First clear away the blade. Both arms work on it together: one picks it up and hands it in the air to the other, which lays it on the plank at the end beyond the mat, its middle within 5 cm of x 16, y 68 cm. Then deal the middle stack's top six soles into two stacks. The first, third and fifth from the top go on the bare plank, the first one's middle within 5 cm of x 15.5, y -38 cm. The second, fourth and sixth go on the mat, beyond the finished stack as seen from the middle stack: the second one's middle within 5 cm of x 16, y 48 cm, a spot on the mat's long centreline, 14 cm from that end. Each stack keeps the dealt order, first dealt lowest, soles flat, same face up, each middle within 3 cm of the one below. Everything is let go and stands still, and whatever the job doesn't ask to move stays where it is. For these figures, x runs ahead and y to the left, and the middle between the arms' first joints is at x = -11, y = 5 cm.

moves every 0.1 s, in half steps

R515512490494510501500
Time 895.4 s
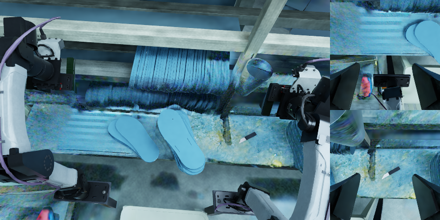C560 R602636338505558581600501493087 L423636350504590544600498496087

R532522483488520501500
R545542473478530504500
R555560464470540505500
R552576462465546508494
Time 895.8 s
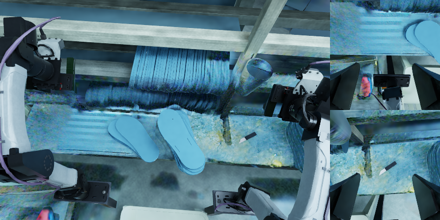C560 R607640336513564576598501482086 L423636350504590544600498496087

R546584461461548510494
R538588462461550512489
R534590464461550514493
R524592465461550516490
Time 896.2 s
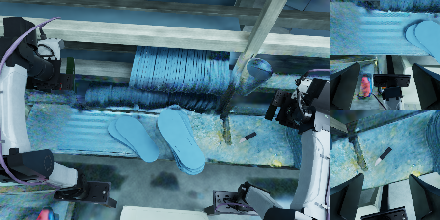C560 R611652333522577560593502462075 L423636350504590544600498496087

R519590470461550516493
R511592473462550518489
R505592475464550518493
R496590478464548520490
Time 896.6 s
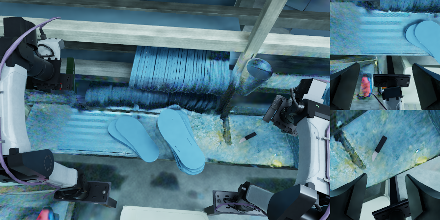C560 R613666332525588541582503443063 L423636350504590544600498496087

R492590481466548522493
R488588485468548521489
R486584485470546521493
R486562485475536515500
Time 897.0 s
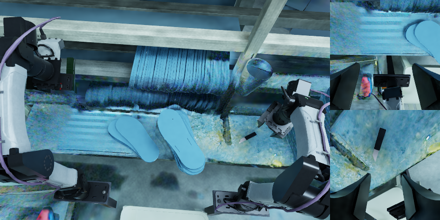C560 R612678333520595523568503427052 L423636350504590544600498496087

R489550487479532512493
R487544487481530512493
R487544487481528512500
R487542487483524512500
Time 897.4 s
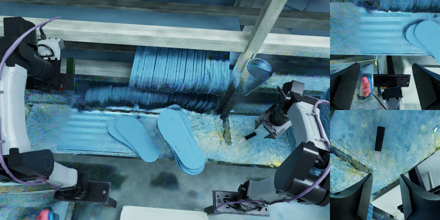C560 R611684333517597515558503418045 L423636350504590544600498496087

R489532487487518509500
R489528487487514507500
R487528489489514507500
R487530489489514509500
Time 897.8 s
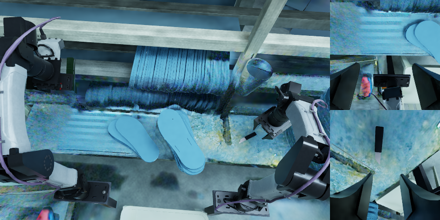C560 R611687334515598512553502415045 L423636350504590544600498496087

R487530491489514509500
R485528492489512509500
R487522489489508509500
R487516489491506507500
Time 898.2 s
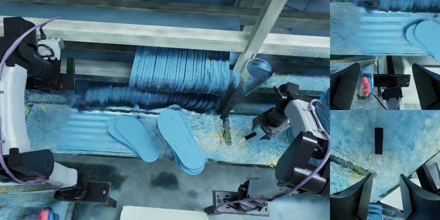C560 R610690334514599509548501412045 L423636350504590544600498496087

R487512487493504507500
R489510487493504507500
R489510487493502507500
R489510487492502505500
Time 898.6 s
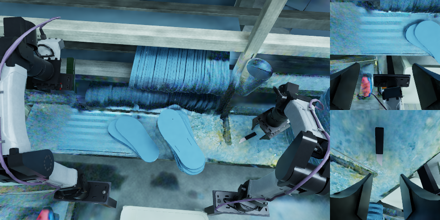C560 R610690334513599509547502412045 L423636350504590544600498496087

R491510489492502505500
R493508489494502503500
R493506489494500503500
R495502490
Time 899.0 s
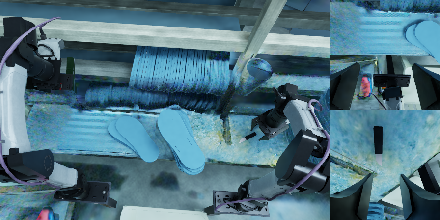C560 R610691334512599507546501411045 L423636350504590544600498496087

R495500494
R495500494
R495498494
R498498496
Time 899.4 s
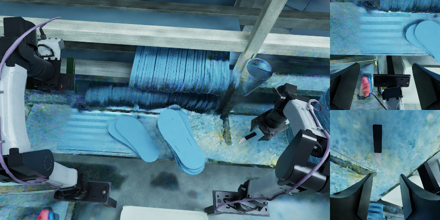C560 R609691333512599506546500411045 L423636350504590544600498496087

hold
hold
hold
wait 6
R501520510
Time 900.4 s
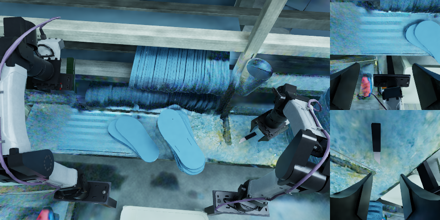C560 R609691333511599505546499411045 L423636350504590544600498496087

R502542518500502502500
R501562524502502502493
R501566526504504500493
R499560524506504499495
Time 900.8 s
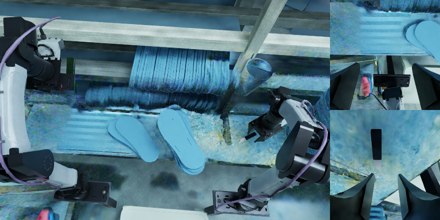C560 R608699334510600502546497411039 L423636350504590544600498496087

R501548526508504499500
R503534524508504499500
R502530518508504497500
R501528514508502497500
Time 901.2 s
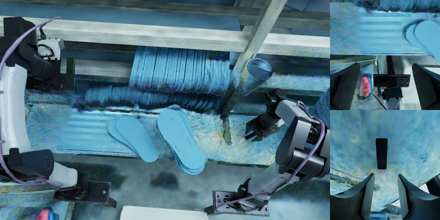C560 R608704336510599503545498411039 L423636350504590544600498496087

R501528508508502495500
R503530508506502495500
R503524508506502495500
R505522508506502495500
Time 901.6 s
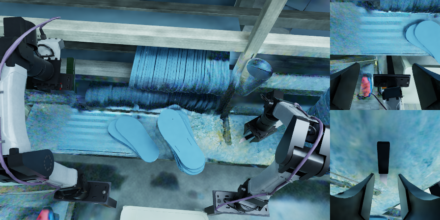C560 R607707337510599504545499410039 L423636350504590544600498496087

R507524505
R506522503
R506518503
R506512503
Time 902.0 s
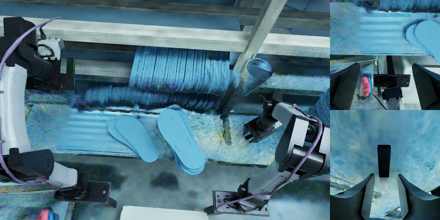C560 R607708337510599504544499410039 L423636350504590544600498496087

R506510503
R506510501
R504508502
R504504502
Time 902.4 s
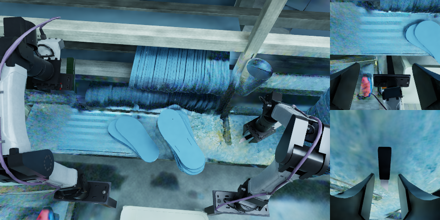C560 R608709337511599506544500410039 L423636350504590544600498496087

R504502502
R504502500
R504502498
R504502496
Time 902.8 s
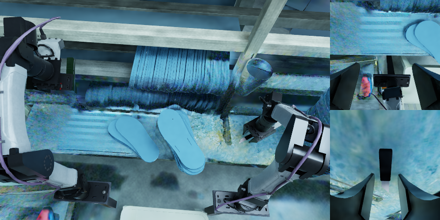C560 R608710338511599506544501410039 L423636350504590544600498496087

R502500496
hold
hold
hold
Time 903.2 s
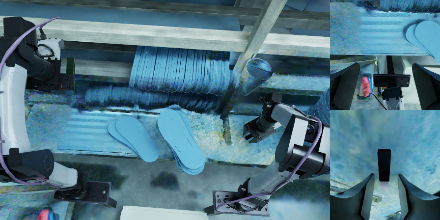C560 R608710337512599506544500410039 L423636350504590544600498496087

R500498500500498500461
R500498500500500502461
R500498500500500502480
R500498500500498502484
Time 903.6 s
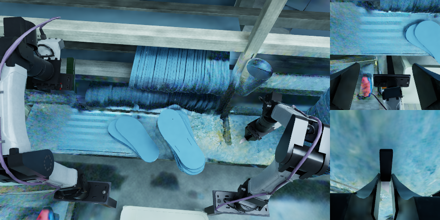C560 R608710337512599506544500410017 L423636350504590544600498496087

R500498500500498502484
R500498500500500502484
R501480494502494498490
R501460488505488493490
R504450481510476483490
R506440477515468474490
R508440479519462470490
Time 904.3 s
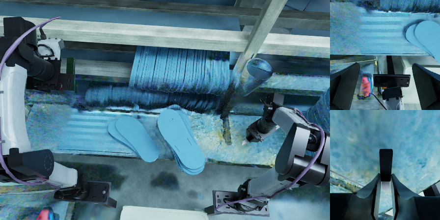C560 R608705334517598511552501415012 L423636350504590544600498496087

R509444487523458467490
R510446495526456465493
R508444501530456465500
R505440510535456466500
